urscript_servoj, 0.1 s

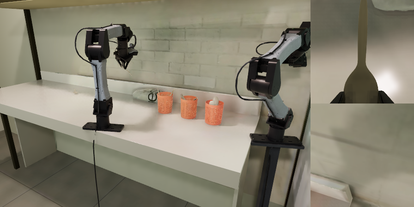R joints -42 40 66 -66 -35 -25, 193 -447 306, 85 -1 -53, -2 -100 -1, 98. L joints -7 87 94 -70 -12 25, 352 393 253, 46 15 -87, -40 -85 -36, 25. Camera -943 -29 478, 93 16 -33, 17 -99 -1
servoj([-0.7411, 0.6921, 1.1450, -1.1536, -0.6025, -0.4374]) # right
rq_move(1) # right
servoj([-0.1194, 1.5207, 1.6363, -1.2203, -0.2060, 0.4360]) # left
rq_move(189) # left

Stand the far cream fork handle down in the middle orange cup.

rq_move(0) # right
servoj([-0.4011, 1.5981, 1.6926, -1.2081, -0.3068, 0.4341]) # left
rq_move(255) # left
